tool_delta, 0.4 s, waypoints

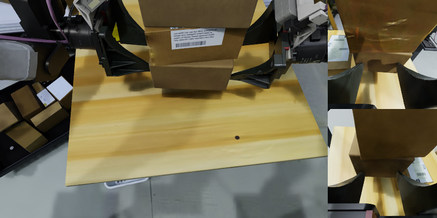R 127 366 288, -97 20 13, 8 -20 98, 69. L -40 360 304, 100 2 -8, -8 -13 -99, 69. Camera 528, -2 90 44, 100 3 0

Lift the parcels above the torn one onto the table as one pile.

R501440508503508502500 L479542515492499507499
